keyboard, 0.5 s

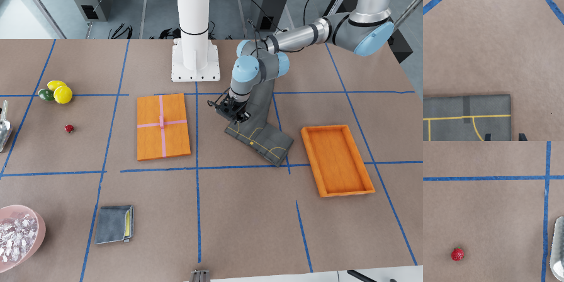R -736 606 371, 12 99 6, -99 12 -3, 88. L 129 759 460, 0 100 0, -81 0 59, 33. Camera 825, 4 91 42, 100 -4 0

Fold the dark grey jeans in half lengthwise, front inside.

L> f35 w1 k2 q1 l3 x1
